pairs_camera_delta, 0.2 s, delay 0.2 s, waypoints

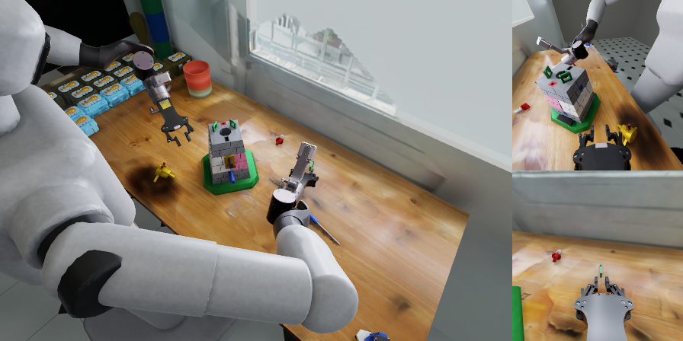R 171 3 902, 43 -37 82, 88 38 -29, 18. L -238 -101 880, 45 89 11, -81 45 -38, 29. Camera 735, 0 -62 -78

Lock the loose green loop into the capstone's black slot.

R: position x=+5 y=-6 z=+9 rotation rx=+0.0 ry=+0.0 rz=-0.1 grip=+1 | L: position x=+0 y=+0 z=+0 rotation rx=-0.1 ry=+0.1 rz=+0.0 grip=+1
